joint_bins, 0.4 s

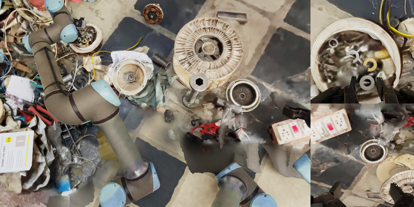R joints 45 -127 111 -95 -71 -40, 372 -361 412, 47 1 -88, 0 100 1, 87. L joints -60 -143 -50 284 90 -58, 780 607 67, 1 0 -100, -100 2 -1, 38. Camera 155 101 1280, 23 5 -97, 7 -100 -4

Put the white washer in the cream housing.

128 128 128 128 128 128 255 128 128 129 126 129 128 24
